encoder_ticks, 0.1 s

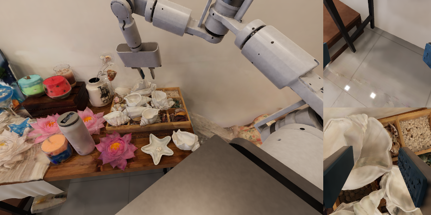R joints 21 84 -1 -43 77 107 78, 562 -356 173, 24 -38 -90, -74 -67 8, 43. L joints -80 -90 106 -99 20 44 -22, 515 406 -263, 74 0 -67, 0 -100 0, 94. Torso joints 255. Base. Head -38 42. Camera 44 -35 510, 59 -46 -67, -61 -79 0
2288,3007,2033,1555,2920,3267,2938,43,1134,1021,3254,924,2270,2552,1792,94,255,0,0,2048,1616,2525

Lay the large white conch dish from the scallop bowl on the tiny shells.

2269,3052,2033,1655,2894,3240,2886,43,1134,1021,3254,924,2270,2552,1792,94,255,0,0,2048,1617,2525
